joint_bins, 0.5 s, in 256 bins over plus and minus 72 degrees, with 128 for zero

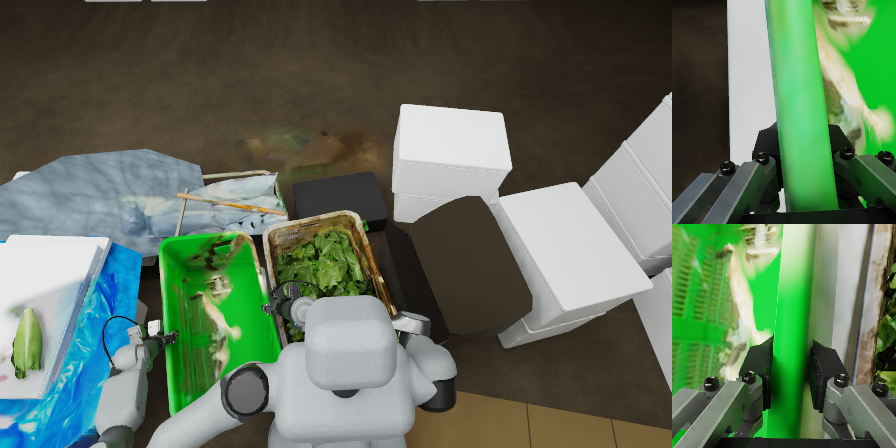R joints -29 83 -45 98 96 -19 58, 360 265 380, 33 54 -78, 32 -83 -44, 23. L joints 129 -31 -70 -93 -73 30 15, 277 599 351, 49 -6 -87, 19 -97 17, 16. Camera -145 38 1762, 53 -4 -85, -4 -100 2

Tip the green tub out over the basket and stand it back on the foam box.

133 129 128 118 146 125 128 0 136 148 138 134 108 128 121 0
